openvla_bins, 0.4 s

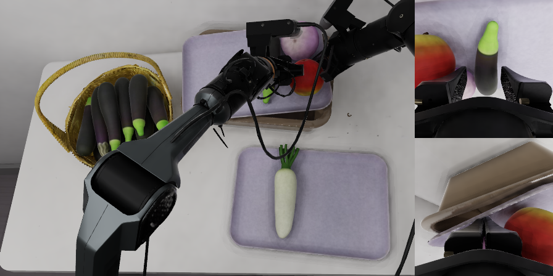R 224 -154 878, -47 15 87, -55 72 -42, 0. L 124 -137 857, 30 -19 94, -95 0 30, 47. Camera 863, -17 -42 -89

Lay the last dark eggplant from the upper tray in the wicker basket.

128 128 128 128 128 128 0 127 129 129 128 128 128 118
